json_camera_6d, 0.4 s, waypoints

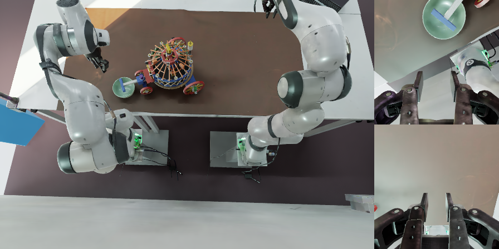R 406 -532 932, 4 26 96, 100 1 -5, 28. L -423 -275 937, -11 36 93, 83 54 -11, 41. Camera 1142, 0 -25 -97
{"right": {"position": [0.406, -0.532, 0.932], "rotation": [0.018, -0.964, 0.264, 0.999, 0.006, -0.046], "gripper": 0.028}, "left": {"position": [-0.423, -0.275, 0.937], "rotation": [0.543, -0.759, 0.360, 0.833, 0.543, -0.111], "gripper": 0.041}}

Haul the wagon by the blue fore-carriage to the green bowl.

{"right": {"position": [0.406, -0.532, 0.932], "rotation": [0.018, -0.964, 0.264, 0.999, 0.006, -0.047], "gripper": 0.028}, "left": {"position": [-0.527, -0.242, 0.867], "rotation": [0.029, -0.947, 0.319, 0.999, 0.042, 0.034], "gripper": 0.041}}
